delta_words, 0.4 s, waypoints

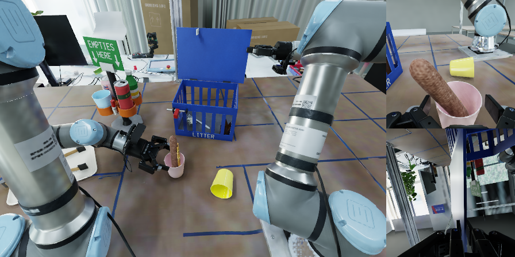R 231 320 833, -100 -2 9, -8 -20 -98, 13. L -86 568 442, 93 31 -18, -19 0 -98, 84. Camera 651, -1 68 73, 100 2 0

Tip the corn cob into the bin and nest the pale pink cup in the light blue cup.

R right 0 tipaway 0 close 1 L right 10 down 9 near 2 tipaway 0 close 1
